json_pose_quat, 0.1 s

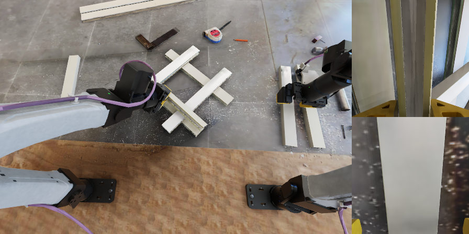R 324 -408 36, 8 0 -100, -14 -99 -1, 71. L 322 62 71, 49 -47 -73, 54 -50 68, 18. Camera 61 7 573, 34 3 -94, 3 -100 -2
{"right": {"position": [0.324, -0.408, 0.036], "rotation": [0.003, -0.997, 0.071, -0.042], "gripper": 0.071}, "left": {"position": [0.322, 0.062, 0.071], "rotation": [0.339, 0.854, 0.371, 0.139], "gripper": 0.018}}

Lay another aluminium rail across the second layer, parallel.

{"right": {"position": [0.332, -0.411, 0.021], "rotation": [0.000, -0.996, 0.071, -0.057], "gripper": 0.072}, "left": {"position": [0.329, 0.064, 0.069], "rotation": [0.350, 0.848, 0.369, 0.152], "gripper": 0.000}}
